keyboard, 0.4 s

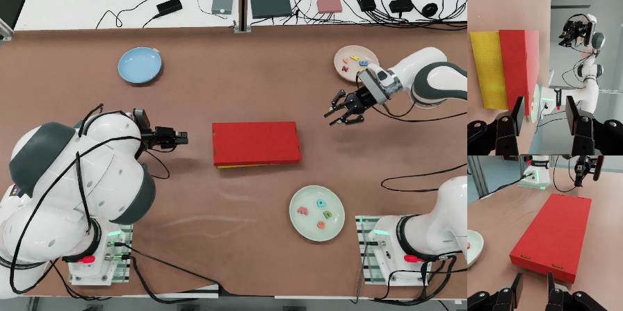R 331 788 410, -80 48 -36, -41 0 91, 33. L -191 791 341, 99 14 7, 14 -99 1, 49. Camera 938, -2 94 33, 100 2 0

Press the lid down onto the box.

L> f1
